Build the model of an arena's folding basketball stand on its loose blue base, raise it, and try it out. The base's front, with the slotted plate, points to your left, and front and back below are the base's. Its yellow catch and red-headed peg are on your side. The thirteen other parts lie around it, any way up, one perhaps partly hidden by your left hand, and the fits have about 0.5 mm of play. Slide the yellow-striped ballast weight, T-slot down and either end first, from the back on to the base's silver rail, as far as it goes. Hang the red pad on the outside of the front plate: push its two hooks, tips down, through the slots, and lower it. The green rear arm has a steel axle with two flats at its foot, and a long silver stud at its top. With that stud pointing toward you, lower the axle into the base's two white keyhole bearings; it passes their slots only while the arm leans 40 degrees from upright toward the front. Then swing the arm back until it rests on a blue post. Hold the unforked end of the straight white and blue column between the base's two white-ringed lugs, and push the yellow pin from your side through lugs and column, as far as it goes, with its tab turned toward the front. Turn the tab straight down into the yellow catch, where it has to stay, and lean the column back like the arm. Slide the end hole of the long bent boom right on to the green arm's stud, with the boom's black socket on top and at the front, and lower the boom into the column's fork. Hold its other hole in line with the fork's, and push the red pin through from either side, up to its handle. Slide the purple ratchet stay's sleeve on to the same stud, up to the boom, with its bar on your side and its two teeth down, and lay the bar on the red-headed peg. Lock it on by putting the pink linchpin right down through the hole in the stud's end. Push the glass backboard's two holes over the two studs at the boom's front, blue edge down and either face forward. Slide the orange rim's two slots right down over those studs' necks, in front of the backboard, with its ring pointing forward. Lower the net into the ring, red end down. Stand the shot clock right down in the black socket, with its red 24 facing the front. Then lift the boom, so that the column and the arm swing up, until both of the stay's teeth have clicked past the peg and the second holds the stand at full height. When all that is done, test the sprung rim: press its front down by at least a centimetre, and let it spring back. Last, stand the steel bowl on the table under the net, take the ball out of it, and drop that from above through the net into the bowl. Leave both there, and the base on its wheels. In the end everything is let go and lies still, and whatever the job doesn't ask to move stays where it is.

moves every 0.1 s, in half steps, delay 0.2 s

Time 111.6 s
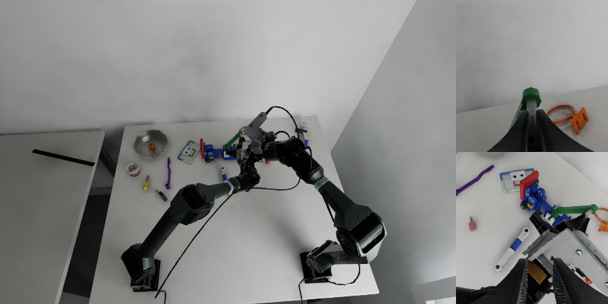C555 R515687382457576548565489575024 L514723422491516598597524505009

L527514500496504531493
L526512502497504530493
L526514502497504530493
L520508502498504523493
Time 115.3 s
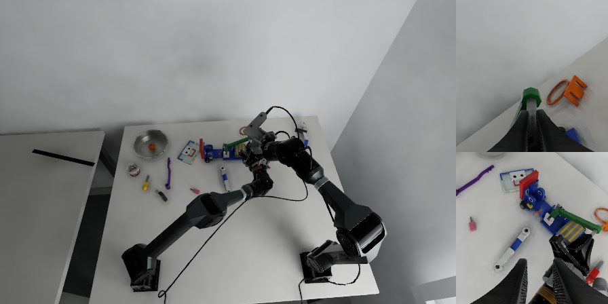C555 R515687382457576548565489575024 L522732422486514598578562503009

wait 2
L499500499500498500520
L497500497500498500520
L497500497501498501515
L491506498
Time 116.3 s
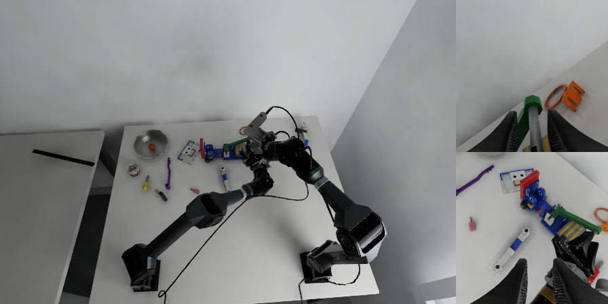C555 R515687382457576548565489575024 L523731423487514598579561502027

L491506498
L494506497
L497504500
hold
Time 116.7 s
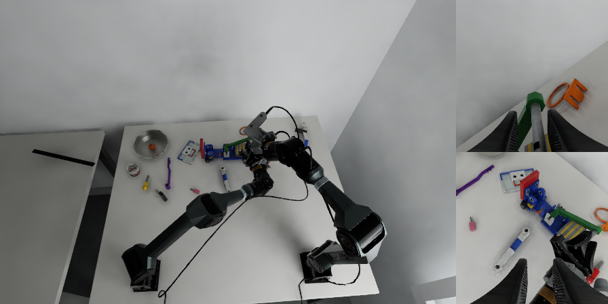C555 R515687382457576548565489575024 L522732422486513598579562503027

hold
hold
R504504493505496494514 L503500479
R509508484509490490514 L506500457
R517512472516482479507 L517482454507512501500
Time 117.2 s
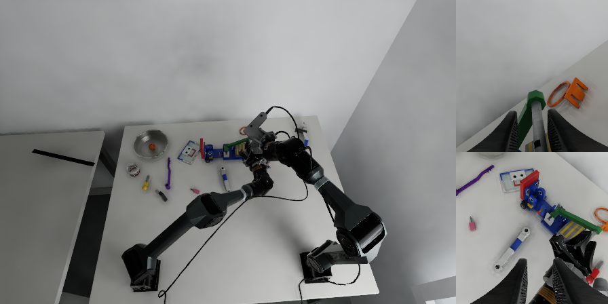C555 R515687382457576548565489575027 L522732422485513598578562503027

R521512468523476475500 L528454460517524502500
R528516460528468466500 L537440477524544503500
R533522457533462460500 L545438489526556504500
R529530459533458454500 L533448500520566505500
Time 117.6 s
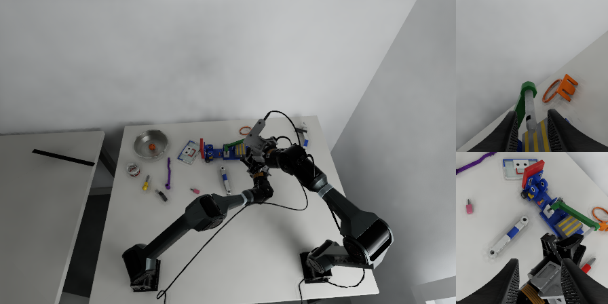C555 R519690376461577550552474581037 L525730415496508600576565498027

R524534465532456453500 L512452508516566503500
R513538474529454450500 L474462514507562498500
R507542480526454451500 L447466514501556496500
R501544484524452449500 L421482504488550492500
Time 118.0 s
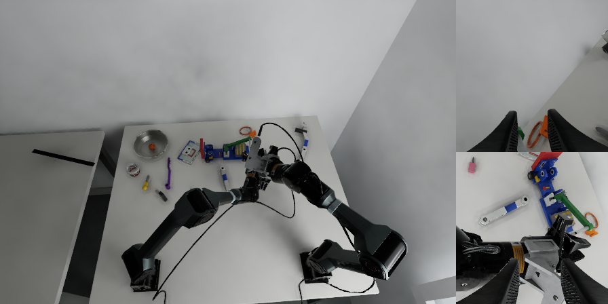C555 R524695368467577554522451584037 L530725413536502593567569473027

R496546486521452449500 L405494495480546493500
R491546489520450448500 L383510481468538493500
R490548491520450448500 L370522471460532496500
R485550492519450447500 L363520473459518495500
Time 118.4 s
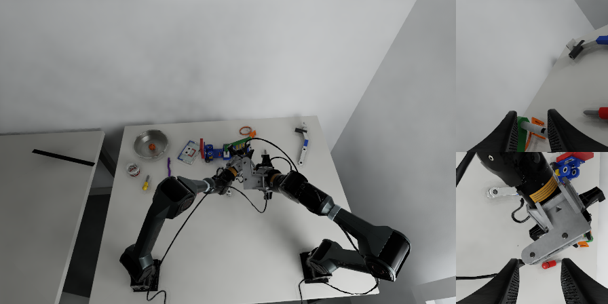C555 R524701364471579554484440579037 L517727411563514577552565445027

R484556494517452445500 L360516482462508495500
R482560500516452444500 L375504498470496492500
R480562501516450444500 L389496510477490490500
R478564504514448443500 L407492516484486488500
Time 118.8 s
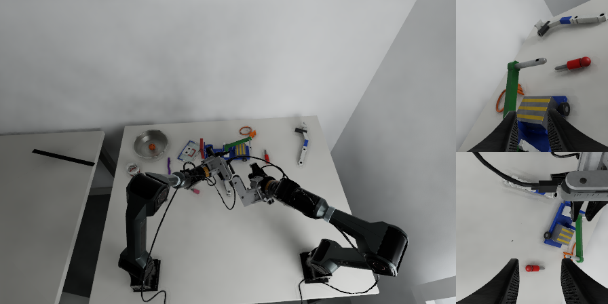C555 R521705362474580555452440565037 L498730405570531565543555428027

R475564507513448444500 L421494515485484487500
R471570511513448444500 L434496516487484488500
R467572516511446446500 L443496516487484488500
R461578522510444447500 L461496516491484486500
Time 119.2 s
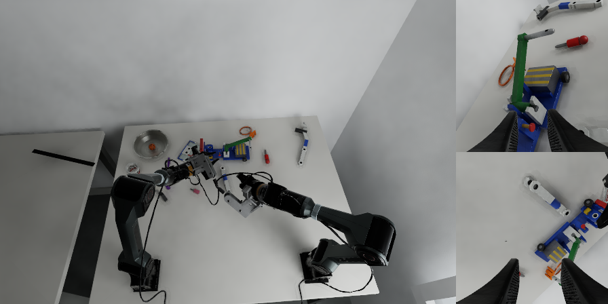C555 R516713362479582554422453541037 L484730404569537562542549424027

R457580526509444449500 L475498518494486486500
R459580528507446453500 L485498519495486485500
R464580524506450454500 L488496519495486485500
R474572520506456460500 L490496520495484485500
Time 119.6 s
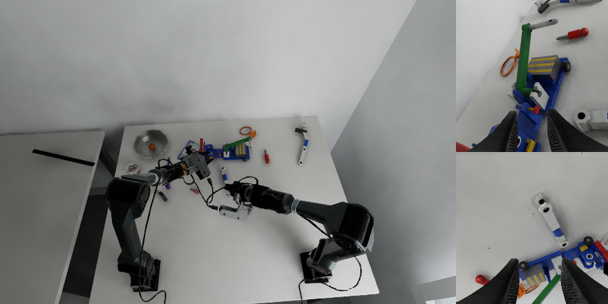C555 R507727365483585551403476508037 L479730403568540561542548422027

R481564518505462464500 L490494520496484486500
R488556516504470471500 L490494520496486486500
R494550516503476473500 L491496516498488487500
R501544520503486479500 L494500513498490490500
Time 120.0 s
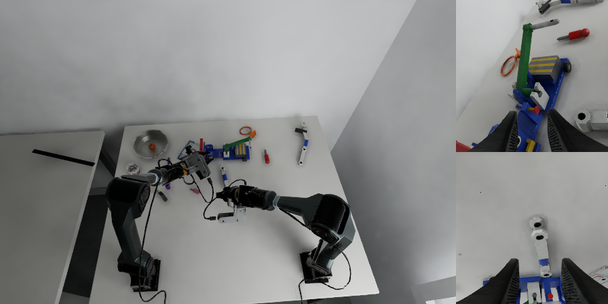C555 R501737367484586548402491484037 L479729404568539563545546423027

R507540522503492484500 L495502509498494493500
R511526518502498489500 L496502504
R515514513502502491500 L500502500
R520506513502504491500
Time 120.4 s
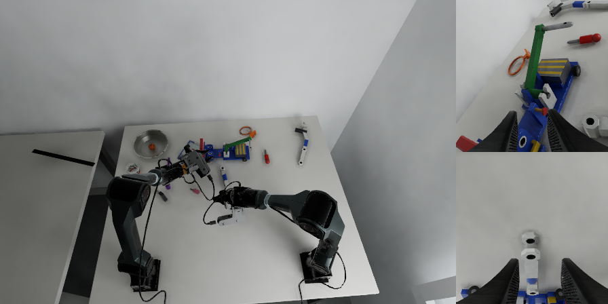C555 R499743368484587547403496475037 L478729406567536565550543425027

R520502513502504491500
R522502512502506491500
R523504513504506490500
R520504510502506491500
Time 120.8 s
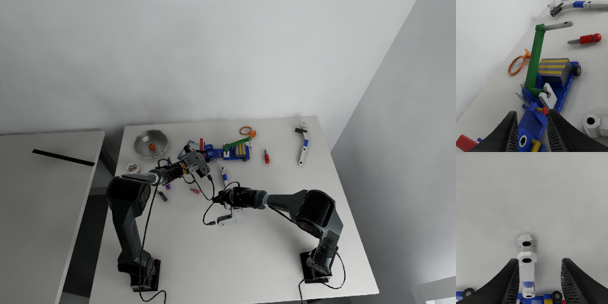C555 R498744369484587547403496474037 L478729406567536565550543425027

R517502508501504493500
R510500504
R506500503
hold
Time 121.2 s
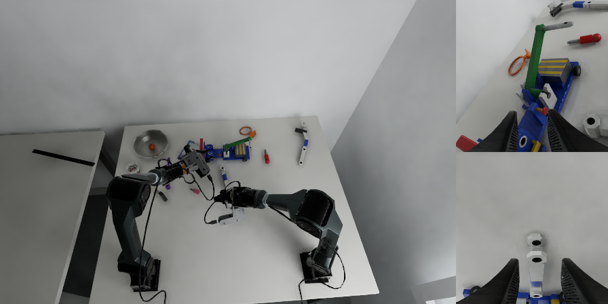C555 R501744370488587548403499476037 L478729406567536565550543425027

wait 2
R499510504
R496518510
R495524517
R490526520
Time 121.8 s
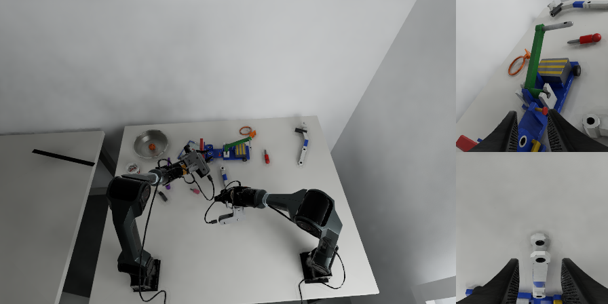C555 R501746371489587548403501477037 L478729406567536565550543425027

R487516515
R486514512
R488512511
R489512509
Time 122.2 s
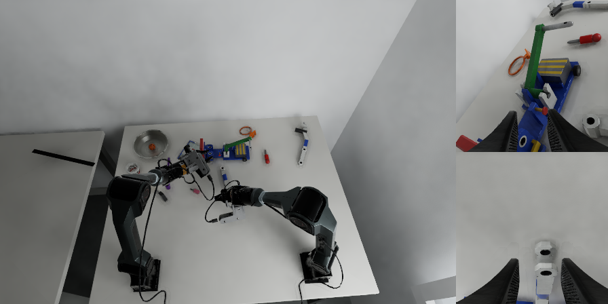C555 R501750373490587548403502476037 L478729406567536565550543425027

R489512509
R489512509
R489512509
R490508508
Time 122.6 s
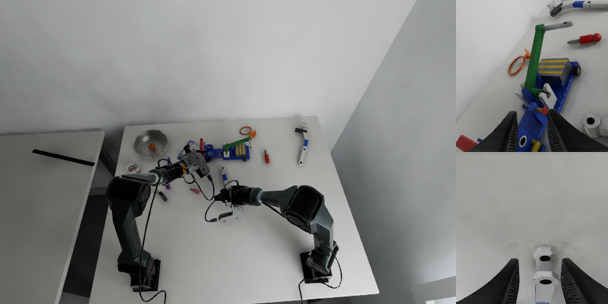C555 R501752374490587548403502476037 L478729406567536565550543425027

R492502506
R492498503
R492496500
R492496500
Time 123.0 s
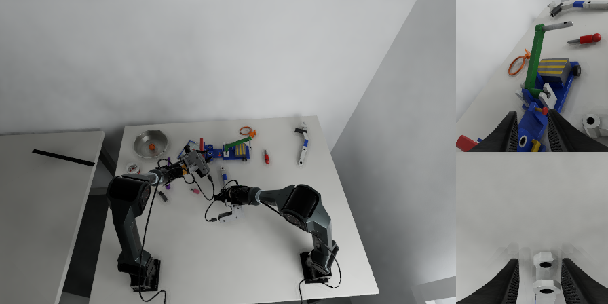C555 R500754376490587548403502476037 L478729406567536565550543425027

R492496500
R493496499
R496498499
R497498500
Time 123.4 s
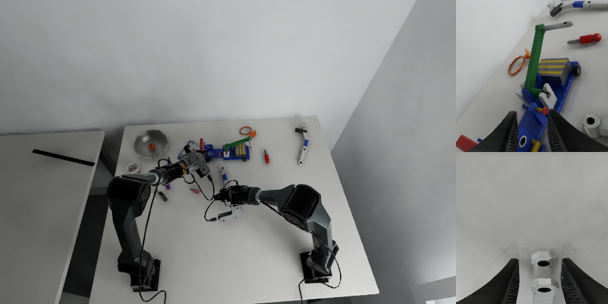C555 R500754376489587548403501476037 L478729406567536565550543425027

R500498500501500501463
R500498500500500500463
R500500500500500500477
R501500499500500500481
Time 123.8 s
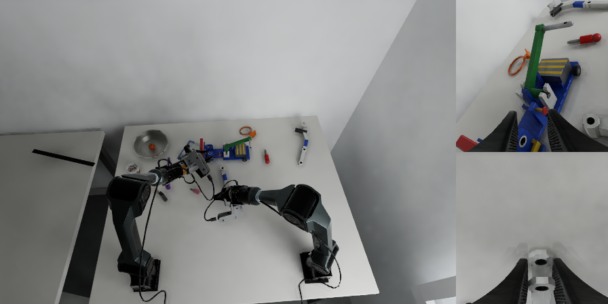C555 R499753376488587548403500476022 L478729406567536565550543425027

R501500499500500500481
R501500499500500500481
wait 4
R503480500500502500490 L479502500496496499511
R506458500500504500490 L459506501491492498511
R526444502500518506490 L428508499486484495506
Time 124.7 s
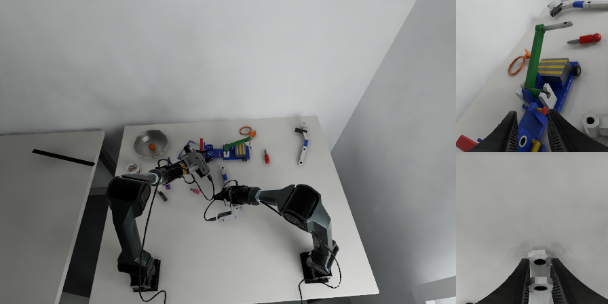C555 R499753376488587548403500477020 L478729406567536565550543425032

R544436502499534510490 L411506495483480492500
R567440504498552517490 L386506486477474490500
R587448503495562520490 L369506478474470487500
R582446507497566527490 L358510466471466484500
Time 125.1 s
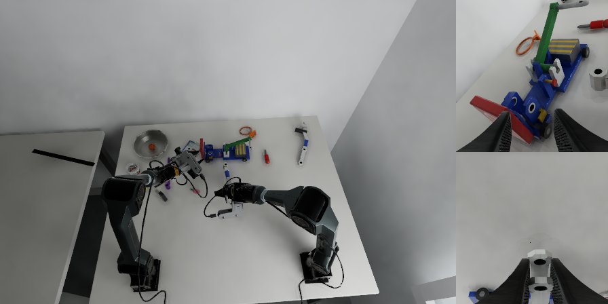C555 R504744376489586550401494489020 L464732405560541568559534427038

R571442511500566533490 L356514456469464483500
R546430520505562539490 L360518441466462480500
R531424528506558544490 L363522431465460479500
R517420535508554548490 L371526416462458476500
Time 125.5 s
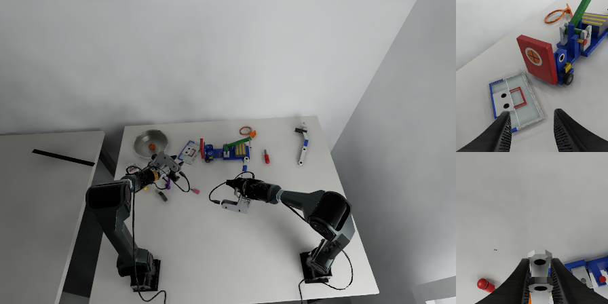C555 R514735377493585553404480520020 L443734400551547572574519435038

R506414541510552552490 L378530409462454474500
R497414548509548556490 L395530405463456475500
R490414556509548559490 L409532404466456475500
R485418562506544562490 L432530414469462478500
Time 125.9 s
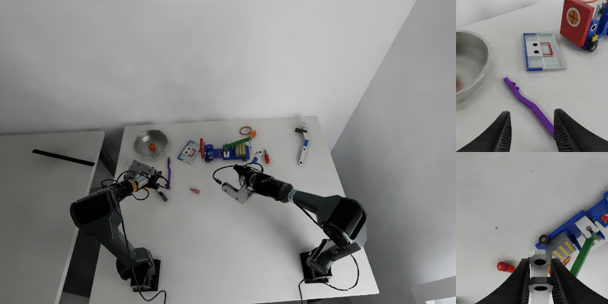C555 R518722382489579560425453548020 L419737386538555574590495457038

R478420566505542563490 L448528423473466479500
R475424569506538562490 L461528438478472483500
R472428569506536559490 L472528448479476484500
R475440564506530554490 L486532471484484488500
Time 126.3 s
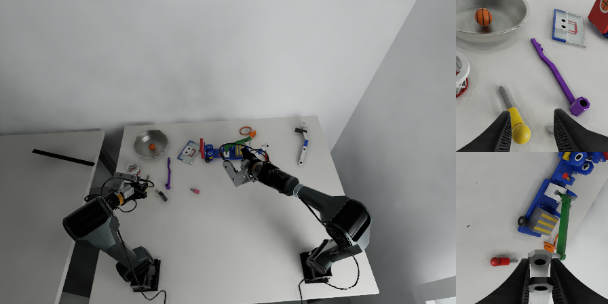C555 R518711391483574565457435563020 L410739374531561573595481476038

R477448558505526548490 L497534492488488492500
R479456551506520541490 L500530497491492495500
R478458545506516535490 L500530497491494498500
R478460539507510531490 L495528493491494498500
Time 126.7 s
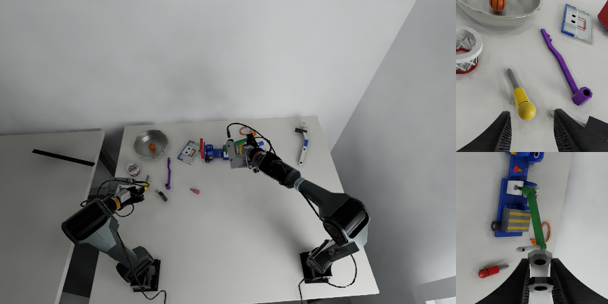C555 R517705398480570569482428567020 L408740372529562573595476482038

R479462535507508528490 L497526492490496499500
R480468528508504521490 L497526492490496499500
R480472522508500515490 L497526492490496499500
R478476518508496512490 L498522493491496498500
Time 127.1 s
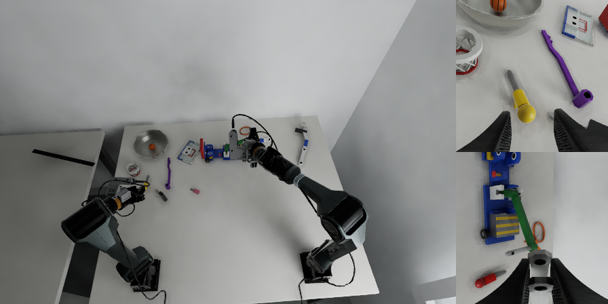C555 R517703402478567571497427568020 L408741372529562573596476483038

R478476515509496511490 L498512496
R478476515510496509490 L500506497
R478476515510496509490
R481478512509496508490
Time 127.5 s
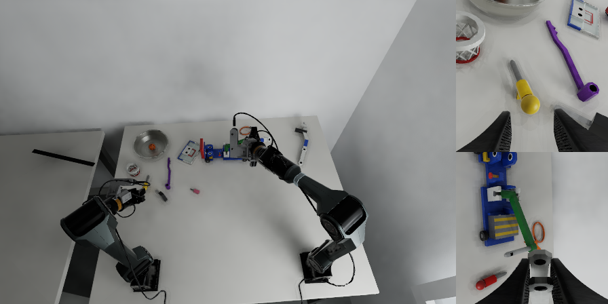C555 R517702402478567571499427569020 L408743371528564572596475485038

R488486508506496505490
R493492505
R499496501
hold
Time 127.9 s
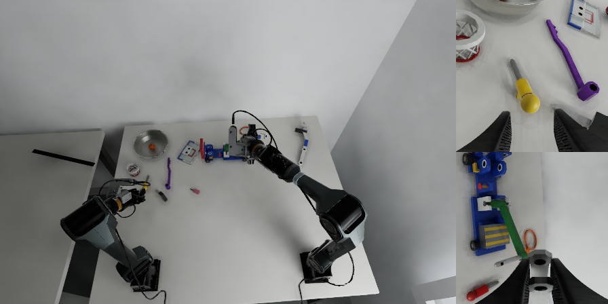C555 R514700404474563573501425566020 L408743371528564571596475485038

hold
hold
L503506508
L505514515
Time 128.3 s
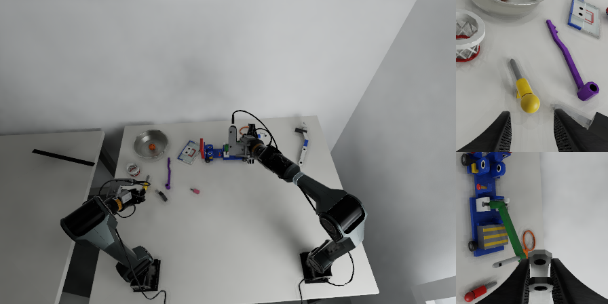C555 R514700404474563573500424565020 L408743371528564571596475486038

L507518522
L503518527503502503500
L500510521503504506500
L497506521505504507500
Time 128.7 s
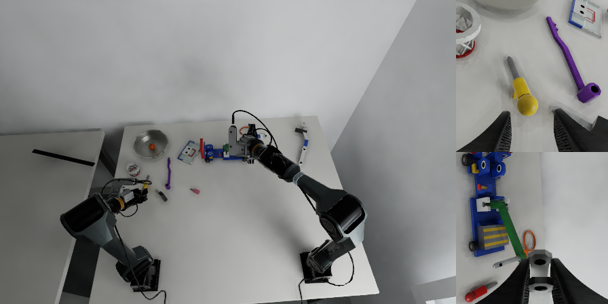C555 R514700404474563573500425566020 L410747373529565571595472487038

L498502520505504507500
L500504521504502504500
L500502521504502504500
L500502521504502504500
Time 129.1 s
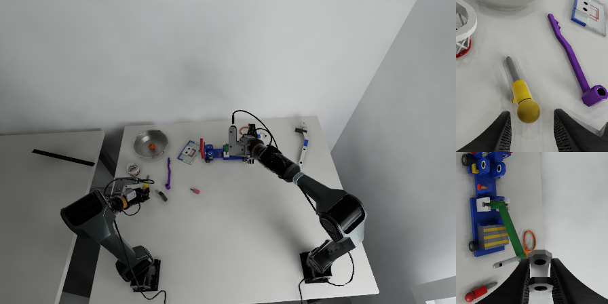C555 R514700404474563573500425566020 L411749375529565570595472487038

L500502521506504505500
L498500520506504505500
L497496516506504505500
L496492513506504505500
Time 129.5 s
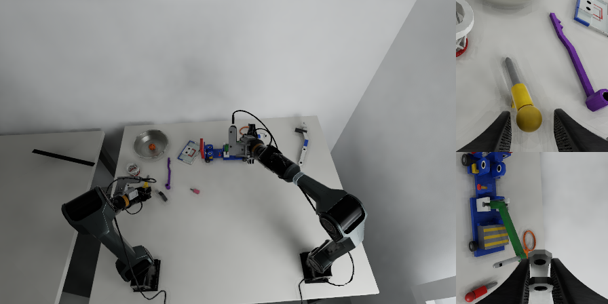C555 R514700404474563573500425566020 L411751377529565570595472487038

L496490510504504504500
L498488509504504504500
L498488509504504504500
L498490509504504504500
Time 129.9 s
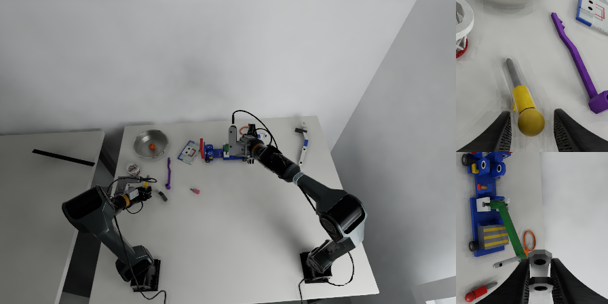C555 R514700404474563573500425566020 L411751377528565571595472487038

L499490507504504504500
L500492503504504504500
L501494501
L501494501
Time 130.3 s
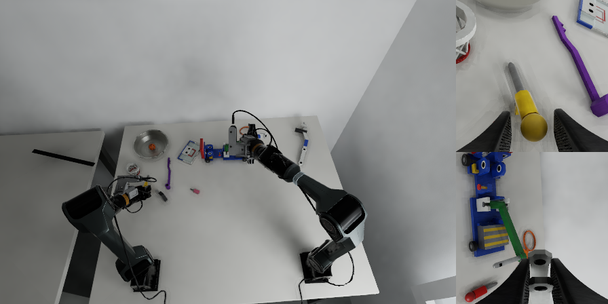C555 R514700404474563573500425566020 L411751378528565571595473487038

L501494501
L501496501
L501496501
L501498501500500500463
